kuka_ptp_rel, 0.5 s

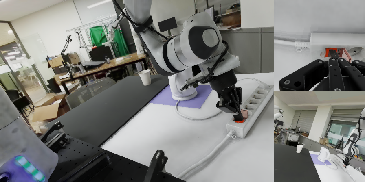R joints -20 50 -15 -112 -20 164 94, 478 -376 49, -8 -29 -95, 96 -27 0, 0. Camera 5 -420 382, 69 64 -35, 57 -77 -28

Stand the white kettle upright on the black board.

PTP_REL {A1 1.91, A2 -10.66, A3 -0.67, A4 -7.07, A5 -2.27, A6 -1.39, A7 -3.99}
GRIP(0.4)
